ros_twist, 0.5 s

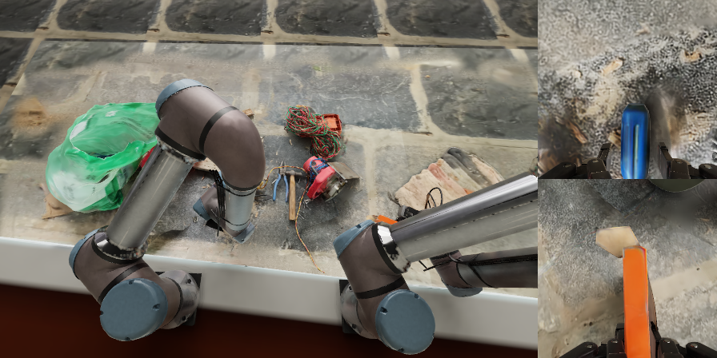R 273 -503 112, 7 16 -99, 92 -39 0, 27. L 376 154 23, 0 0 -100, -66 75 0, 50. Camera 91 -6 1067, 36 2 -93, 4 -100 -1

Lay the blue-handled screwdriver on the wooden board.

right_twist: {linear: {x: 0.000, y: -0.001, z: 0.001}, angular: {x: 0.00, y: 0.00, z: 0.00}}
right_gripper: {position: 0.052}
left_twist: {linear: {x: 0.001, y: -0.001, z: 0.001}, angular: {x: 0.00, y: 0.00, z: 0.02}}
left_gripper: {position: 0.009}
